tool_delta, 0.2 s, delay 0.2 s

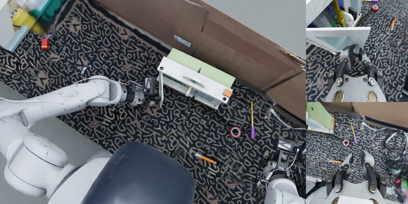R 418 1055 -10, 18 79 59, 96 1 -29, 23. L 13 1159 208, 84 53 -1, 3 -6 -100, 11. Camera 1272, 0 99 17, 100 0 0

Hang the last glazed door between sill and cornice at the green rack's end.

R500500500500500500501 L494498505502503505489
